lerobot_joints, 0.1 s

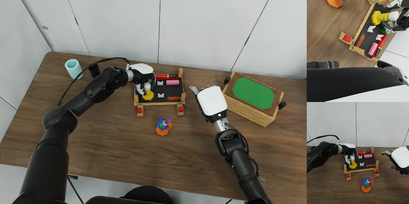R joints -15 -27 23 -23 -70 6 16, 458 -121 139, 40 40 -82, 59 57 57, 76, tips -61 102 171, -57 199 166, -39 119 98, -57 126 97, -77 128 95. L joints -53 28 -46 18 27 11 -42, 521 76 54, -41 -33 -85, 76 -63 -13, 26, tips 56 131 170, 52 178 163, 41 124 102, 57 127 101, 77 129 98. Camera 37 -9 846, 48 6 -88, 13 -99 0
{"right_j1.pos": -15.2, "right_j2.pos": -26.7, "right_j3.pos": 22.8, "right_j4.pos": -23.3, "right_j5.pos": -69.6, "right_j6.pos": 6.1, "right_j7.pos": 15.6, "right_grip.pos": 80, "right_thumb_x.pos": -61.2, "right_thumb_y.pos": 102.4, "right_thumb_z.pos": 171.1, "right_index_x.pos": -57.2, "right_index_y.pos": 198.8, "right_index_z.pos": 166.1, "right_middle_x.pos": -39.4, "right_middle_y.pos": 119.3, "right_middle_z.pos": 98.1, "right_ring_x.pos": -56.6, "right_ring_y.pos": 125.6, "right_ring_z.pos": 97.3, "right_little_x.pos": -76.6, "right_little_y.pos": 127.9, "right_little_z.pos": 94.6, "left_j1.pos": -53.3, "left_j2.pos": 28.4, "left_j3.pos": -46.3, "left_j4.pos": 17.9, "left_j5.pos": 26.8, "left_j6.pos": 10.5, "left_j7.pos": -41.7, "left_grip.pos": 27, "left_thumb_x.pos": 55.9, "left_thumb_y.pos": 130.9, "left_thumb_z.pos": 170.1, "left_index_x.pos": 51.8, "left_index_y.pos": 177.6, "left_index_z.pos": 162.9, "left_middle_x.pos": 41.3, "left_middle_y.pos": 124.1, "left_middle_z.pos": 101.8, "left_ring_x.pos": 56.7, "left_ring_y.pos": 126.6, "left_ring_z.pos": 100.5, "left_little_x.pos": 77.2, "left_little_y.pos": 128.8, "left_little_z.pos": 98.1}

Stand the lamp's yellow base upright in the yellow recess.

{"right_j1.pos": -15.2, "right_j2.pos": -26.7, "right_j3.pos": 22.8, "right_j4.pos": -23.3, "right_j5.pos": -69.6, "right_j6.pos": 6.1, "right_j7.pos": 15.6, "right_grip.pos": 86, "right_thumb_x.pos": -61.2, "right_thumb_y.pos": 102.4, "right_thumb_z.pos": 171.1, "right_index_x.pos": -57.1, "right_index_y.pos": 198.4, "right_index_z.pos": 166.2, "right_middle_x.pos": -39.4, "right_middle_y.pos": 119.3, "right_middle_z.pos": 98.1, "right_ring_x.pos": -56.6, "right_ring_y.pos": 125.6, "right_ring_z.pos": 97.3, "right_little_x.pos": -76.6, "right_little_y.pos": 127.9, "right_little_z.pos": 94.6, "left_j1.pos": -52.7, "left_j2.pos": 28.3, "left_j3.pos": -46.5, "left_j4.pos": 17.9, "left_j5.pos": 27.1, "left_j6.pos": 10.3, "left_j7.pos": -40.9, "left_grip.pos": 0, "left_thumb_x.pos": 55.9, "left_thumb_y.pos": 130.8, "left_thumb_z.pos": 170.2, "left_index_x.pos": 51.7, "left_index_y.pos": 177.3, "left_index_z.pos": 162.8, "left_middle_x.pos": 41.3, "left_middle_y.pos": 124.1, "left_middle_z.pos": 101.8, "left_ring_x.pos": 56.7, "left_ring_y.pos": 126.6, "left_ring_z.pos": 100.5, "left_little_x.pos": 77.2, "left_little_y.pos": 128.8, "left_little_z.pos": 98.1}
